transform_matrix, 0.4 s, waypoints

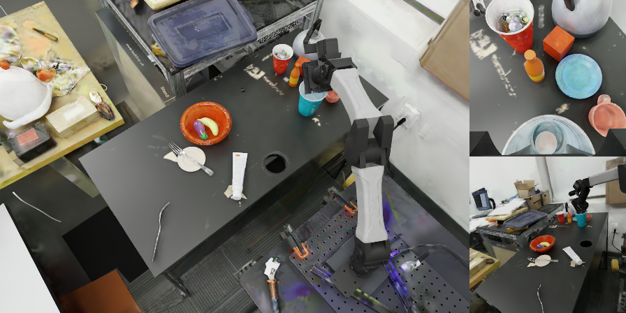R 499 -300 103, 48 -28 -83, -51 -86 0, 42. Camera 100 398 1071, 35 -30 -89, -64 -77 1
matrix: 0.714 -0.513 0.477 0.499 -0.427 -0.859 -0.283 -0.300 0.555 -0.001 -0.832 0.103; gripper: 0.042

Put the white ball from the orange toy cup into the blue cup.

matrix: 0.615 -0.512 0.600 0.500 -0.372 -0.859 -0.352 -0.301 0.695 -0.007 -0.719 0.203
